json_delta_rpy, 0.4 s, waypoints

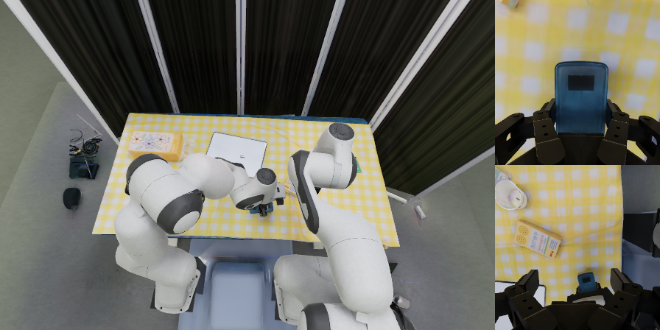R 339 -253 310, 1 2 -100, -100 2 -1, 85. L 302 -80 61, 0 0 -100, -98 -19 0, 52. Camera -101 -32 1232, 46 2 -89, 8 -100 2

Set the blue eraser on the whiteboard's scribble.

{"left": {"position": {"x": 148.8, "y": 55.1, "z": -2.0}, "rotation": {"roll": 0.5, "pitch": 0.3, "yaw": 15.3}, "grip": 0.14}}
